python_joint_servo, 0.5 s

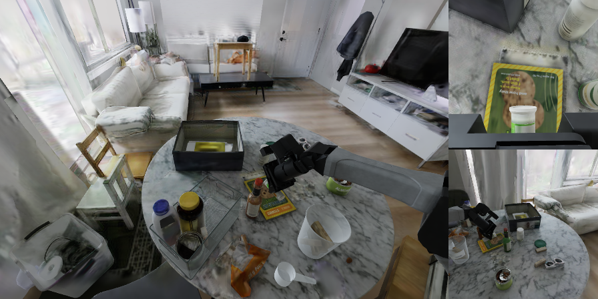R joints 1 138 125 -47 8 13, 555 -5 60, 51 -13 -85, -24 -97 1, 25. Camera 358 433 589, 58 -53 -62, -65 -76 3
arm.servo_j([0.017, 2.400, 2.187, -0.821, 0.139, 0.221])
arm.gripper.move(0.025)

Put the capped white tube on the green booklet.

arm.servo_j([0.017, 2.413, 2.092, -0.711, 0.137, 0.221])
arm.gripper.move(0.015)
